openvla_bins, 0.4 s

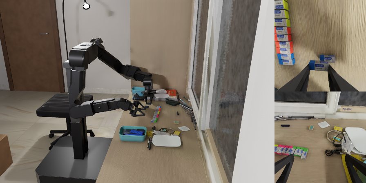R 45 138 1688, 94 35 2, -9 31 -95, 99. L 94 88 2002, 5 99 16, -97 1 25, 34. Camera 813, 0 -94 -34

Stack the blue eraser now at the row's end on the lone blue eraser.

128 128 128 128 128 128 252 119 133 129 128 128 128 59
